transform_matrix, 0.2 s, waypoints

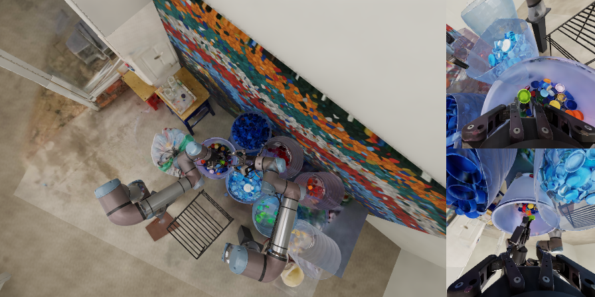R 531 37 355, -27 82 -51, -90 -40 -16, 59. L 510 90 228, 6 -52 -85, -66 62 -42, 29. Camera 476 56 1569, 8 4 -100, 43 -90 0
right matrix: 0.330 -0.905 -0.268 0.531 -0.421 -0.396 0.816 0.037 -0.845 -0.157 -0.512 0.355; gripper: 0.059
left matrix: -0.750 -0.659 0.056 0.510 -0.586 0.624 -0.517 0.090 0.306 -0.421 -0.854 0.228; gripper: 0.029

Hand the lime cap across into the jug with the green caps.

right matrix: 0.344 -0.897 -0.277 0.530 -0.413 -0.409 0.813 0.045 -0.843 -0.165 -0.511 0.355; gripper: 0.058
left matrix: -0.832 -0.550 0.079 0.509 -0.488 0.654 -0.578 0.096 0.266 -0.519 -0.812 0.250; gripper: 0.000
